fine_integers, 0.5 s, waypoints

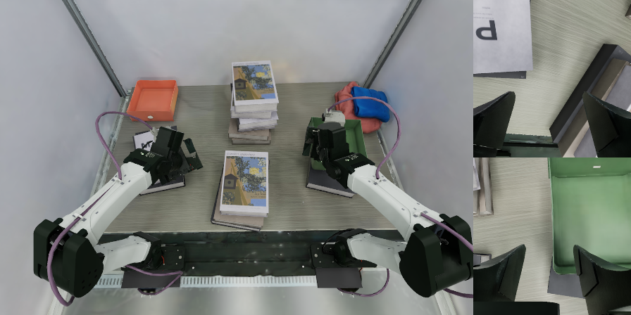R 334 -248 145, 81 -11 -58, -13 -99 0, 64. L 266 206 123, 53 -3 -85, 33 -91 24, 93. Camera -112 24 853, 50 1 -87, -1 -100 -2
33444,-24813,14516,27305,-1834,14088,6374,26649,20579,12265,28258,5838,8061,9300

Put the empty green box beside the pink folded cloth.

35099,-25047,14592,27365,-1494,14419,6044,26650,20579,12265,28258,5838,8061,9300
